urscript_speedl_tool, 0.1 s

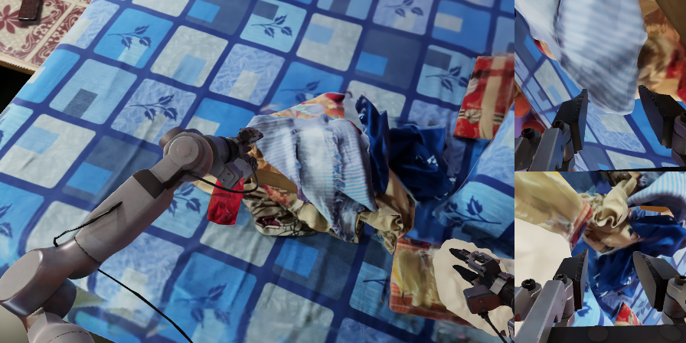R 424 876 228, -26 74 62, -37 -66 65, 41. L -6 916 545, 42 71 57, -63 68 -39, 43. Camera 1076, 0 89 45, 100 0 0

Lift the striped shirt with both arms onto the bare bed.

speedl(in_tool([0.054, 0.200, 0.164, 0.01, 0.25, -0.19]), a=5) # right
rq_move(148) # right
speedl(in_tool([0.000, 0.000, 0.000, 0.00, 0.00, 0.00]), a=5) # left
rq_move(148) # left
